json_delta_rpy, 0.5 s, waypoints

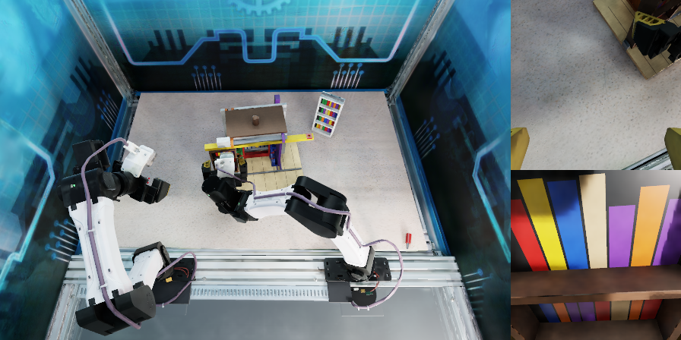R 329 117 125, 96 14 -23, 13 -99 -6, 90. L 200 304 252, 52 -24 -82, -43 -90 0, 92. Camera -152 -7 942, 48 2 -88, 0 -100 -2

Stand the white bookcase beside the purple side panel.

{"right": {"position": {"x": -2.0, "y": -0.8, "z": -11.6}, "rotation": {"roll": -3.2, "pitch": 0.8, "yaw": -1.5}}, "left": {"rotation": {"roll": -0.1, "pitch": 0.0, "yaw": 0.1}, "grip": 1.00}}
